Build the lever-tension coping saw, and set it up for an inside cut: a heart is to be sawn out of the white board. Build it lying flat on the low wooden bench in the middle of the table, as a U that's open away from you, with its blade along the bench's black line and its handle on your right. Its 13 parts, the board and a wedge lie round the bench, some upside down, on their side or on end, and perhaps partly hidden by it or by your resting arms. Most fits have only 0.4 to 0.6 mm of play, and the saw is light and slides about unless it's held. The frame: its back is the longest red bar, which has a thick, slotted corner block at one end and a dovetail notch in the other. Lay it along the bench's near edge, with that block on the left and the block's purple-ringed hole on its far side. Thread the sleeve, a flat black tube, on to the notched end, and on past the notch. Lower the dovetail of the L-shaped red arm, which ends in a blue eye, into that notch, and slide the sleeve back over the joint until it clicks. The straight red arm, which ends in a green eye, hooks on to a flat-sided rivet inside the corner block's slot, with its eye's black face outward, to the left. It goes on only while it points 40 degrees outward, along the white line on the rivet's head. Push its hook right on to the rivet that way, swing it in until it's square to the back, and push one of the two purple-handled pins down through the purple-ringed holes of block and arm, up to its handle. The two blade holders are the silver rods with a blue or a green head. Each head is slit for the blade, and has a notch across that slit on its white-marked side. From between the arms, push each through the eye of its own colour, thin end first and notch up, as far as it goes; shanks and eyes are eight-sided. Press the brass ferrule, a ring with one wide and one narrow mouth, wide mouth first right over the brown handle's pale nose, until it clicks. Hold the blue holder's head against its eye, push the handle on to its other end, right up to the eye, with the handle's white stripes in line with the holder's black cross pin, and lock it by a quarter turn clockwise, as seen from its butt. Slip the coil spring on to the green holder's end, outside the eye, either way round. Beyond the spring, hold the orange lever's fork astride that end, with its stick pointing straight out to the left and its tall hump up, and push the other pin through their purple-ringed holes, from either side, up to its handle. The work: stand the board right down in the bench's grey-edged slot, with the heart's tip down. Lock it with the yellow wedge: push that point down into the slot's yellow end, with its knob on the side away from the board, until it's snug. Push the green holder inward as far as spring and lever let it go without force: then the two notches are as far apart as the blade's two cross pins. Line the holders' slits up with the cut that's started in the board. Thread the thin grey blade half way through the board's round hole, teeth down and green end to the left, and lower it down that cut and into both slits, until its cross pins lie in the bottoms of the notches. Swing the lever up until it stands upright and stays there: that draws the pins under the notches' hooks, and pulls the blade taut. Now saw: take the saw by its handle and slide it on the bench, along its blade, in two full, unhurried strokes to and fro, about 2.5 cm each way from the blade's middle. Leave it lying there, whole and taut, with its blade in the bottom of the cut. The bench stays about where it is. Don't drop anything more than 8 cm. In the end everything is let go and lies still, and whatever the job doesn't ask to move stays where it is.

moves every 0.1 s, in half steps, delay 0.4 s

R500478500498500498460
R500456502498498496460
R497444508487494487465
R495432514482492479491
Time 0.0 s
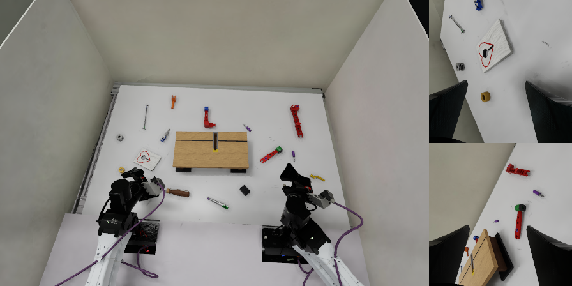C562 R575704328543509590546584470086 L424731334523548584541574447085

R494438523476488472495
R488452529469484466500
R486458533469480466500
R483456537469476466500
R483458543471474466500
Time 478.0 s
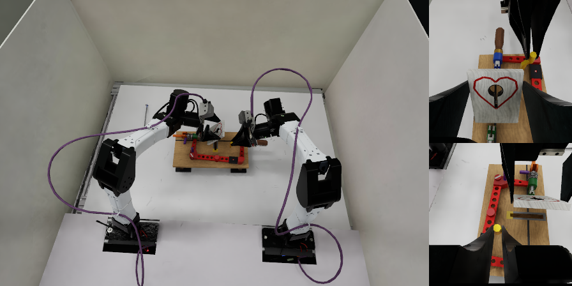C562 R516698355405531492493505600011 L507699371597525498497502400076

R507486516508502503490 L495560508495496508490
R505490510504500504490 L489560511495496508490
R500492506504500504490 L483560511495496508490
R498492502 L480560507495496508490
L474560508495496508490
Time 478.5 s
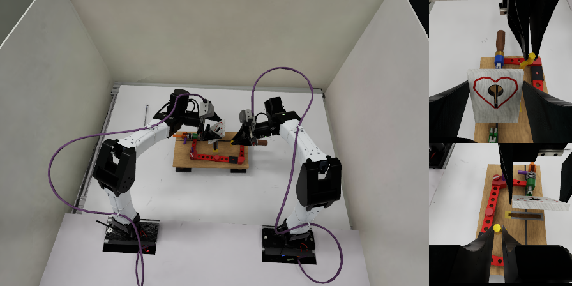C562 R517698357405531493494504600011 L507698372597524498497503400076

L470560506495496508490
L468558502495498508490
L470554500494498506490
L472550498494500506490
L472546496494500506490
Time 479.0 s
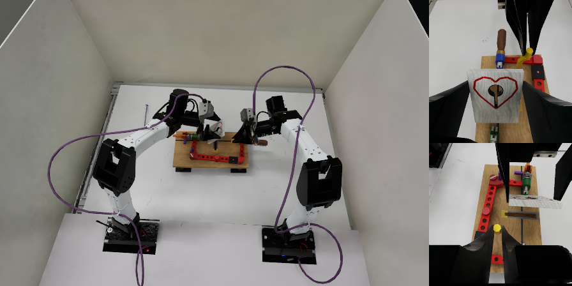C562 R517697358405531494494501600011 L506699373597525499498504400076

L472542496496500506490
R500504498 L472538496496500504490
R500504496 L474536498
R500504496 L476534498
R502504496 L482532495
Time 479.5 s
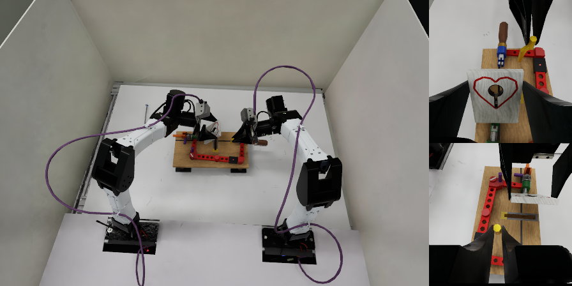C562 R517696358405530494493500600011 L502701373597526499499503400076

L486532495
L487530493
L488530495
L488530495
L490528495
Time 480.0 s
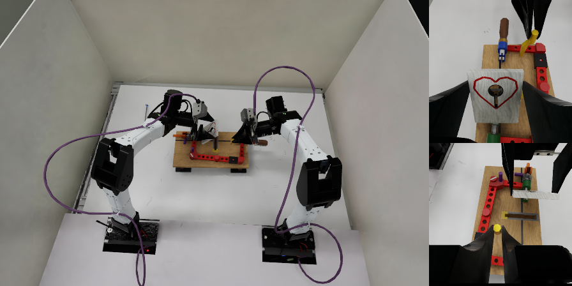C562 R517697358405530494494501600011 L500702374597526499499502400076

L494520496
L494520498496496504490
L494518500496496504490
L494518500494496504490
L496518502492496505490
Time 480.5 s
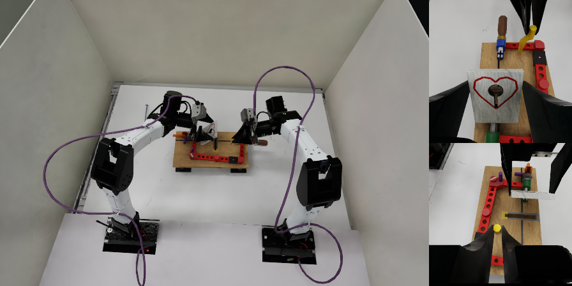C562 R517697358405530494494501600011 L499703373597526498497503400076

L496518502492496505490
L496518502492496505490
L496518502494496504490
L496516502494496504490
L496516502494496504490
L496516502494496504490
L496514500494496504490
L496514502494496504490
L498514502494496504490
L498514502494496504490
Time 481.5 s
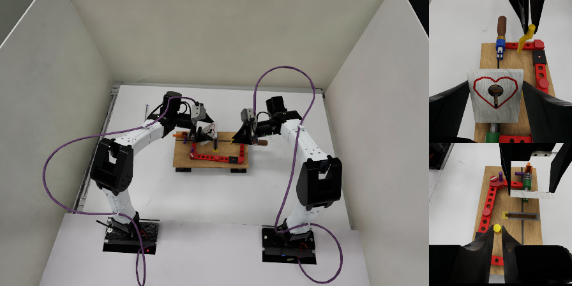C562 R517697358405530493494502600011 L499703373597526498497504400076

L498512502496498504490
L498514500
L498514500
L498512500
L498514500
L498512500
L498512500
L502500502496496502490
L506488502496496504490
L510484503496496502490
L516482503
L524482502
L534480500
L540480495
L544482495504504496490
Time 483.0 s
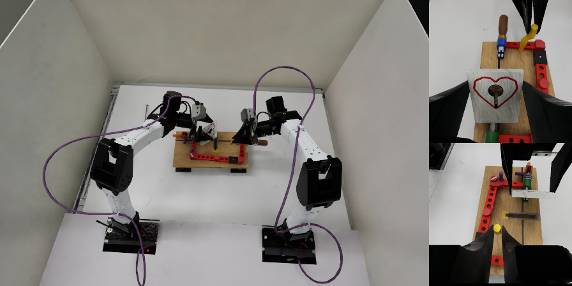C562 R517697357405530493494502600011 L499703373596527500499502400076

L548482493506508496490
L551482490508510493490
L553482490507512491490
L551480488509514489490
L547478489509514489490
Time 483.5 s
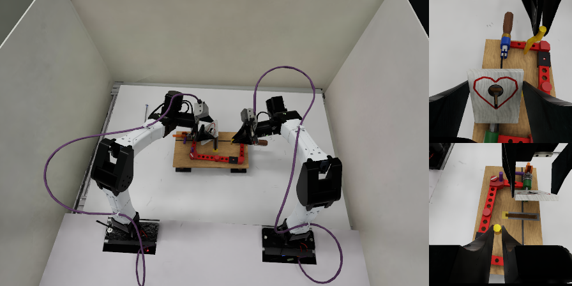C562 R517697357405530493494502600011 L500704375595531504505499400076

L545480487509514489490
L541482485509514489490
L539484485509514487490
L537484483507514487490
L535484483507514487490
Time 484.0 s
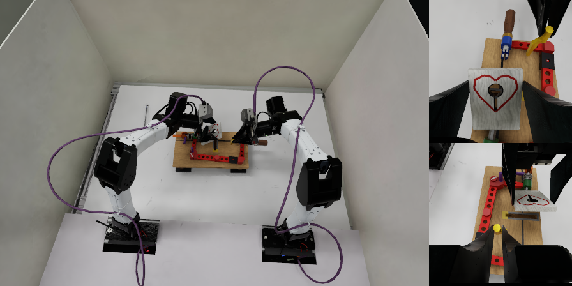C562 R517697357405530493494502600011 L503707375595532505505499400076

L535482483509516489490
L533482484509516489490
L533480482509516489490
L531478482509516489490
L531478482509516489490
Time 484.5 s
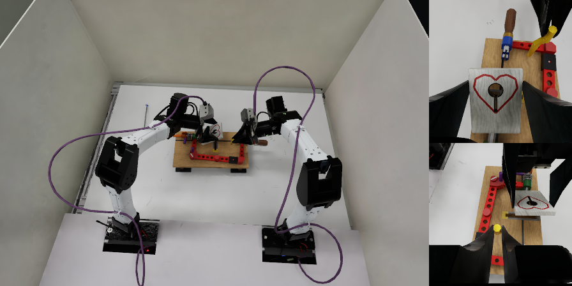C562 R517697357405530493494502600011 L503708375595532505506498400076

L531478482509516489490
L531478484509514489490
L527476484509514489490
L517474491507510489490
L510468497509508489490
L506470500509506491490
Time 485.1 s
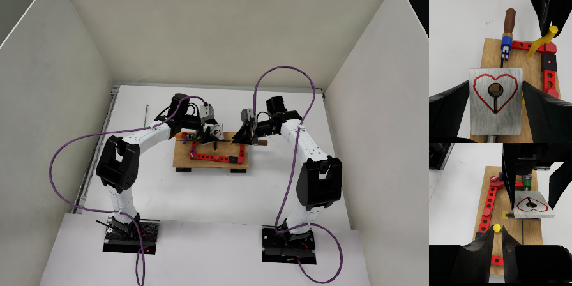C562 R517697357405530493494502600011 L505709374595532503504498400076

L504476504508502493490
L499480510508500497490
L497484512506496498490
L495486512506496500490
L495486512506496500490
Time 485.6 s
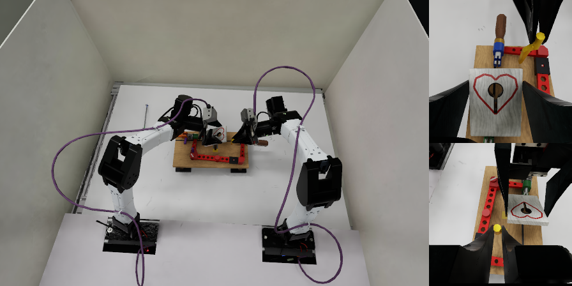C562 R517697357405530493494502600011 L508708371596528498498499400076

L495488510
L497488508
L498488506
L498488506
L498488506
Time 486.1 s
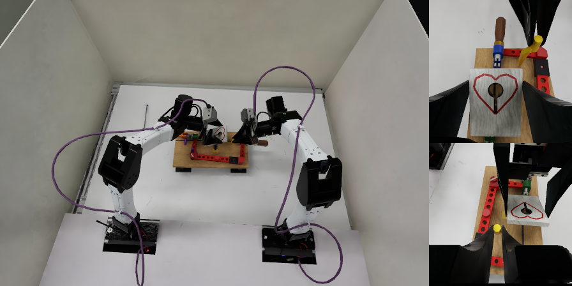C562 R517697357405530493494502600011 L508708372596528498498500400076

L498488506
L498488506
L498490504
L498492504
L498496502
hold
L498504500
L498504498
L498504498
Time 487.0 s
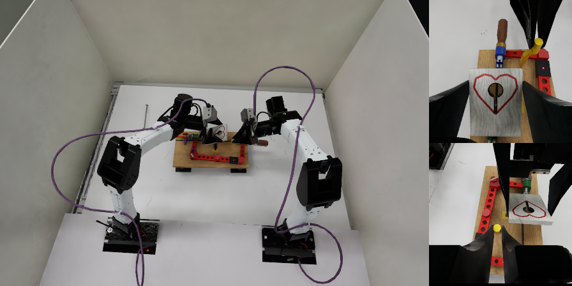C562 R517697357405530493494502600011 L508706372596527499499502400076

L498504498
L498504498
L498504498
L498504498
L498504500
L498498498496500500490
L498492496
L500484494
L502476496498502500490
L498472498
L494474500
L490482501
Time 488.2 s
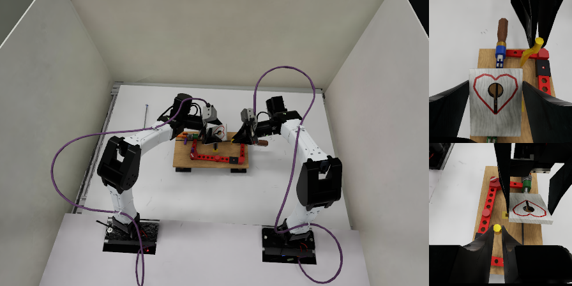C562 R517697357405530493494502600011 L508706372596528499499501400076

L488488501
L490488501
L494488498502504496490
L500486496502504496490
L502486494502504496490
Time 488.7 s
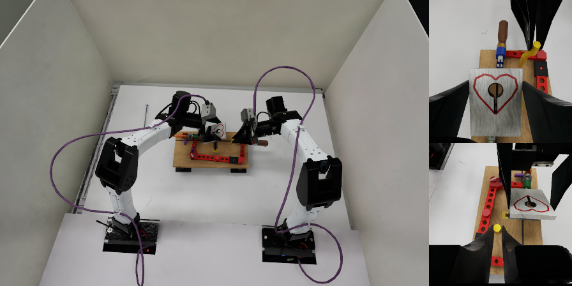C562 R517697357405530493494502600011 L506703373596529500500500400076

L503486492502506496490
L503488492502506496490
L503490492502506496490
L505492492502506496490
L504492494
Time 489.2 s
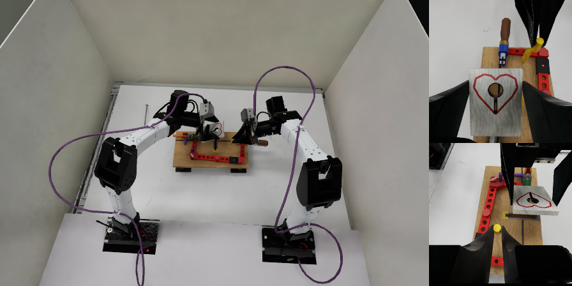C562 R517697357405530493494502600011 L505703374596529501501501400076

L504494496
L504496498
L502496500
hold
L502498502500500500509
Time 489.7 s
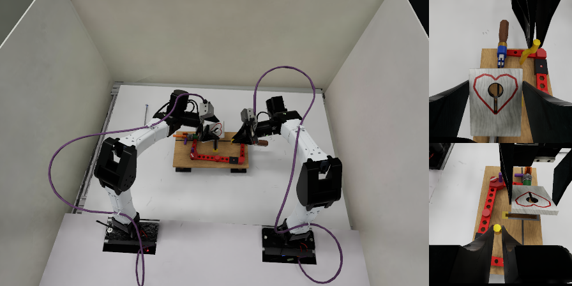C562 R517697357405530493494502600011 L505702373596528499499501400076

hold
hold
hold
L500506498
L500504498
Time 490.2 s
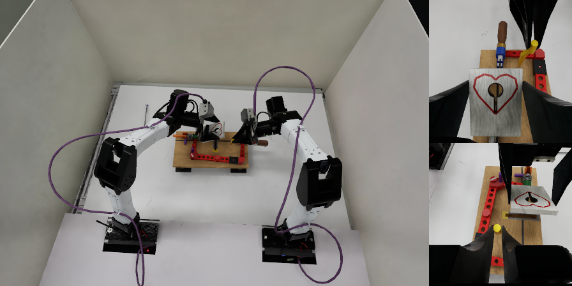C562 R517697357405530493494502600011 L505701373596528499498501400076

L500504498
L500504498
L500504498
L500504498
L500504498
L500504498
L500504498
L498504500
L498504500
L498504500
L500504498
hold
hold
hold
L500504500
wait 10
L506502502
L512500505500498500500
L521502507
L527504510
L533506512504498500500
L537510517
L535516519
L534518522
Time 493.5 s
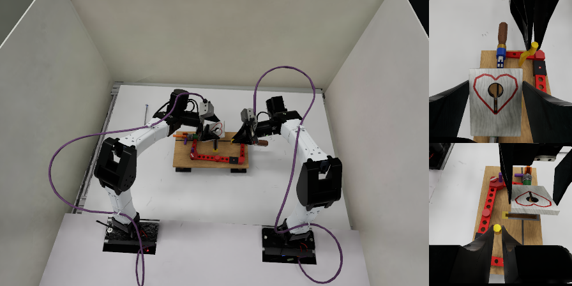C562 R517697357405530493494502600011 L506701373596528499498500400076

L530518520506496498500
L526520520506498496500
L521524519506498498500
L515532515
L513532511
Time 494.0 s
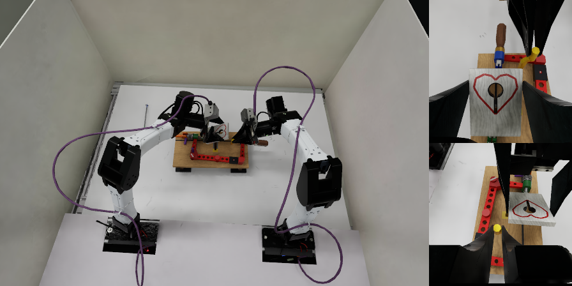C562 R517697357405530493494502600011 L510704372596528498498501400076

L511532507
L510536505
L508538505498498502500
L508540505
L508540505
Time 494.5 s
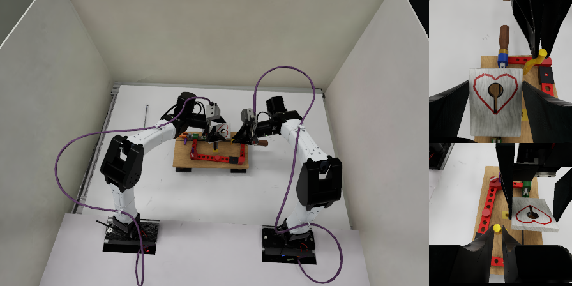C562 R517697357405530493494502600011 L512705374596526499498503400076

L508536503496498502500
L508532505
L508528505
L508524505
L508524505
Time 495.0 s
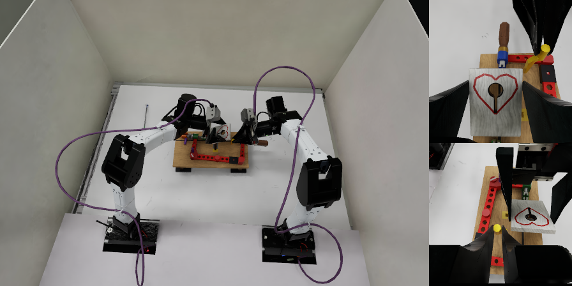C562 R517697357405530493494502600011 L512708373596527499498503400076

L508524505
L506522504
L504514502
hold
hold
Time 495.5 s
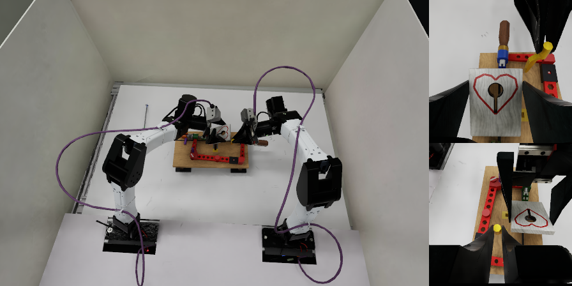C562 R517697357405530493494502600011 L512709374596527499498502400076

hold
hold
hold
L494500498
L490502497
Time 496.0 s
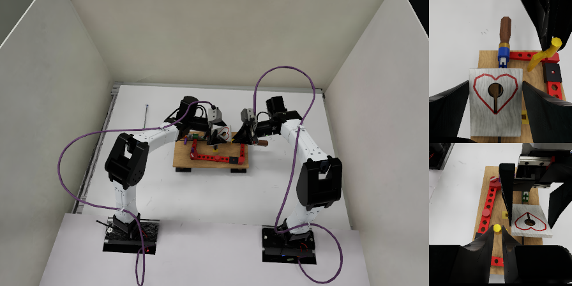C562 R517697357405530493494502600011 L513711374596528499499501400076

L484502497
L478500500
L476492504
L474488504
L470484504506502498500
L466484502504502498500
L466482500504504498500
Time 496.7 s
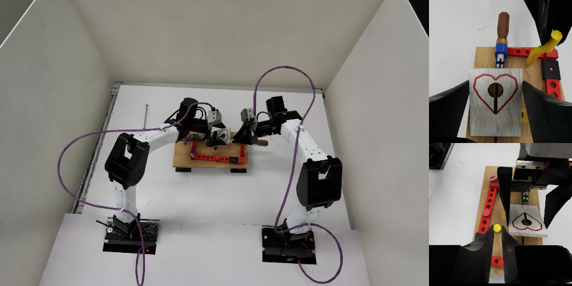C562 R517697357405530493494502600011 L512714373596529499499499400076

L466478496504504496500
L468474494
L467470492
L470466494
L468462496
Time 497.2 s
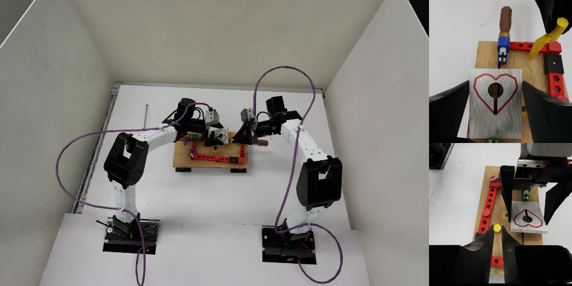C562 R517697357405530493494502600011 L509715374596529500500500400076

L468458496
L468456494
L470454496
L470452500
L476454500504502498500
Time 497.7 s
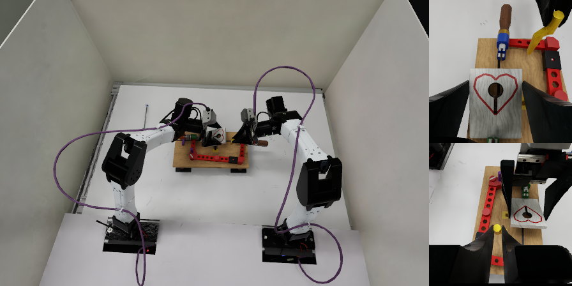C562 R517697357405530493494502600011 L507715374596529499499500400076

L478456500506502496500
L482456501506502496500
L482458501506502496500
L484458501506502496500
L484458501506502496500
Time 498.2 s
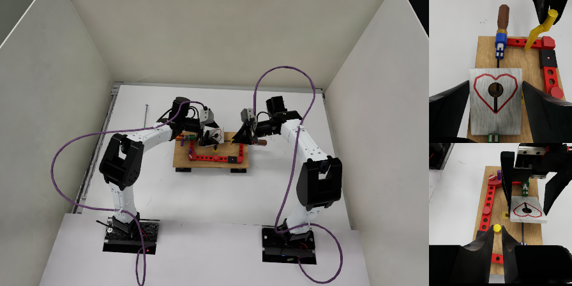C562 R517697357405530493494502600011 L504714373596529499499499400076

L486460501506502496500
L492470503506502496500
L502482500
L506492500
L508496499
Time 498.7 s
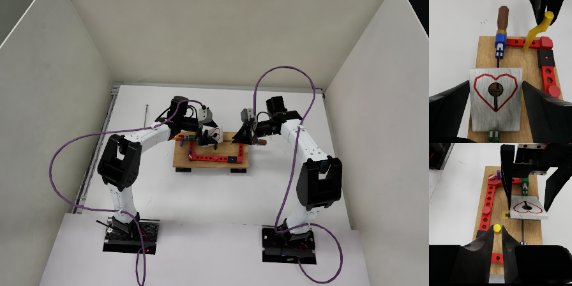C562 R517697357405530493494502600011 L503711374596529500500499400076

L506498500
L506500500
L504502500
L504504500
L502504502
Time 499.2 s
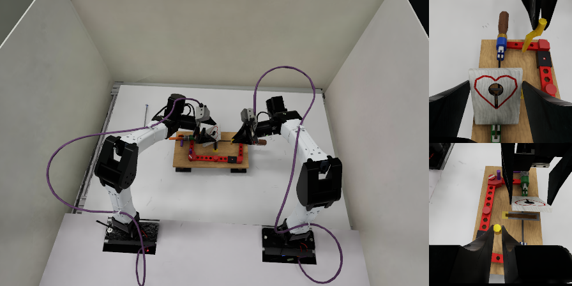C562 R517697357405530493494502600011 L502708374596527500499501400076

L502504502
L502504502
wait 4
L500504500
L500506500
L500506500
L496502496496500502500
L492500495
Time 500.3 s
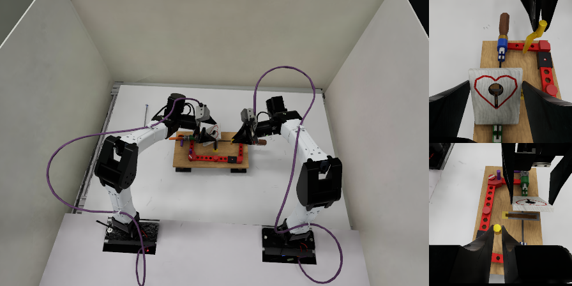C562 R517697357405530493494502600011 L502707374596527500499502400076

L486496495
L481492493
L479488493
L477482494
L473476494
L470472496
L470470496
L470468494
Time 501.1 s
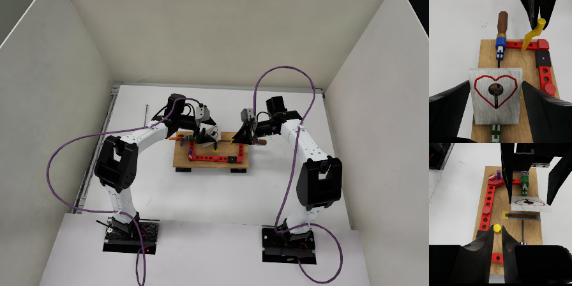C562 R517697357405530493494502600011 L501708373596528499499501400076

L470470494
L470470494
L468472494
L468474496
L470476498
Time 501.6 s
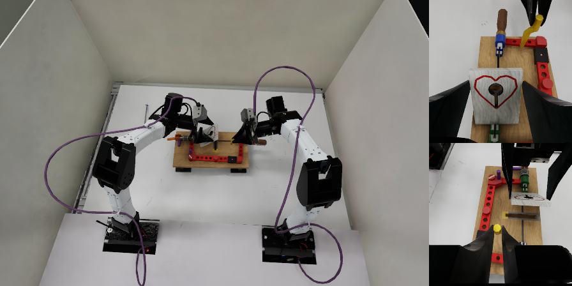C562 R517697357405530493494502600011 L498707373596528499499500400076

L470476500
L476478500
L480480497
L482482497
L484482497
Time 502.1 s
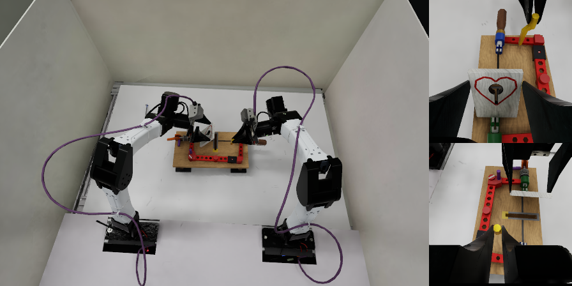C562 R517697357405530493494502600010 L495705373596528498498500400076

L484482497
L484480497
L486482497
L492486497
L500492496
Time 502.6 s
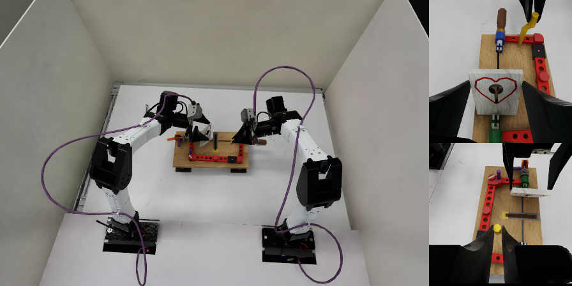C562 R517697357405530493494502600010 L494705373596528498498500400076

L502500498
L502504498
L502504500
L502504500
L502504500
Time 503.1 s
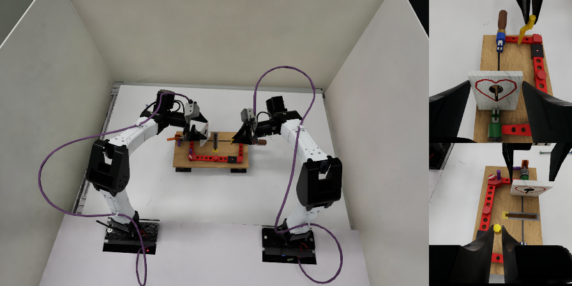C562 R517697357405530493494502600010 L492702373596528499499501400076

L502504500
L502504500
L502504500
L502504500
L502504500
R487502515 L502504500
R476504532502502500490 L502504500
R465508543 L502504500
R457514549 L502504500
R450520552 L502504502
R448520552 L500504502
R450516556 L500504502
R450512558 L500504502
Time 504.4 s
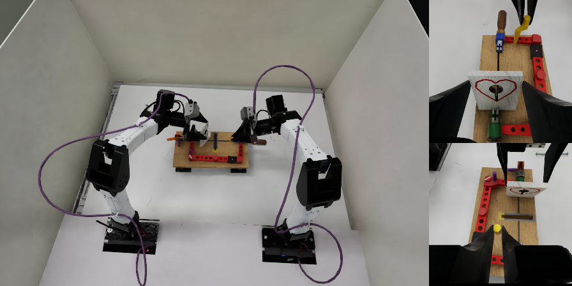C562 R515697361404529495495501600010 L492702373596528499499501400076

R448512554504502500491
R445514548 L500504502
R456514535
R458514527
R461514519
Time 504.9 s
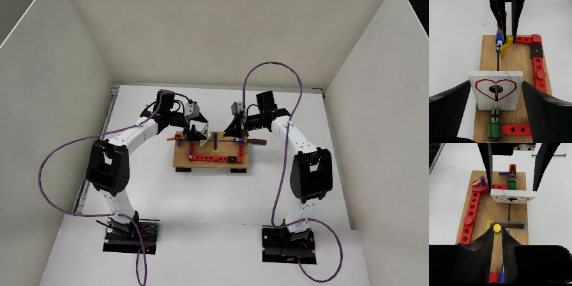C562 R508700367404529495495501600010 L492702373596528499499501400076

R459516515
R463520511
R468528506498500498491
R474534504
R474540502494500496490
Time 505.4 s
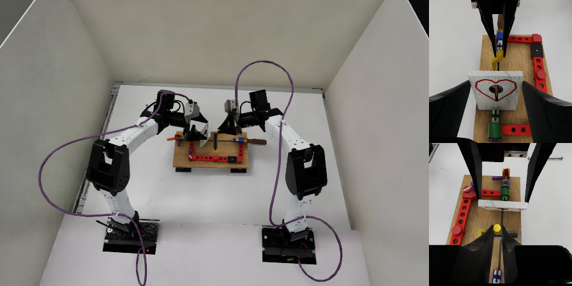C562 R502701371404529495495500600010 L492703373596528499499501400076

R476542500494500496491
R476542500494498496490
R478542498494498496491
R482538499494500496491
R484534499494500496491
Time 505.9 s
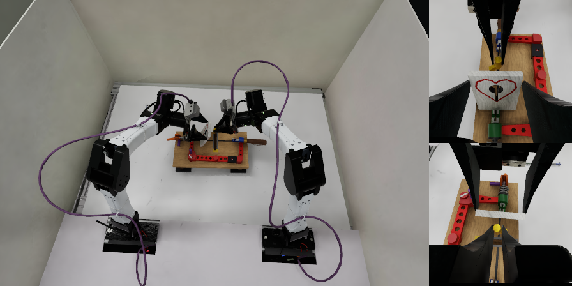C562 R498701372404528495494498600010 L492703373596528499499501400076

R486530499494500496491
R486530501496500496491
R486528501496500496491
R486528501496500496491
R488526501496500496491
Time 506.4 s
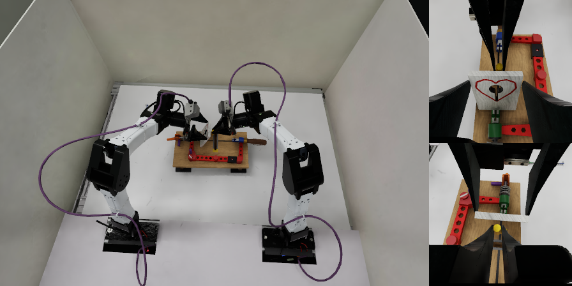C562 R497702371404528494494499600010 L492703373596528499499501400076

R494518500
R498508500
hold
hold
hold
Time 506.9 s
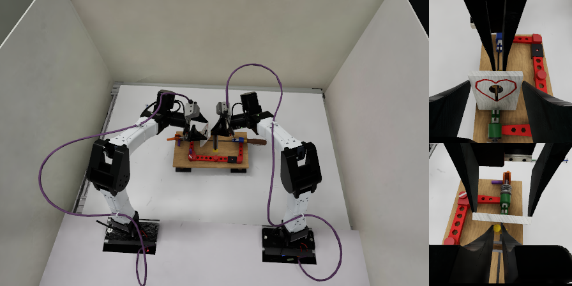C562 R495706371405529493493501600010 L492703373596528499499501400076

R502496500
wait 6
L500502500
L500504500
L500508500
L500510500
L500512498
L500512498
L500512496
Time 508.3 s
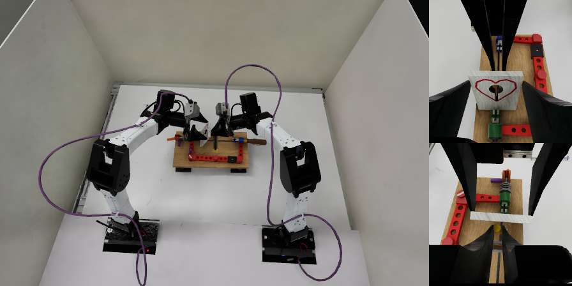C562 R495707371405530494494501600010 L493703373596528499499501400076

L500512496
L498512496
R500496500 L498512496
L498512494
R500496500 L500510494
